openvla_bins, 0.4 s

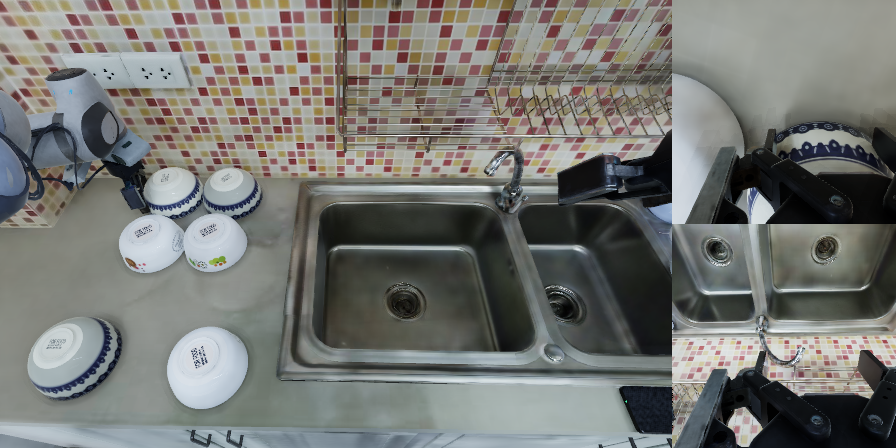R 297 -28 400, 4 15 99, -100 -1 4, 88. L -489 -62 925, 2 62 78, -32 -74 59, 88. Camera 695, -2 -62 -79

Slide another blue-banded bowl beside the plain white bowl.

128 128 128 128 128 128 254 128 128 128 128 128 128 255
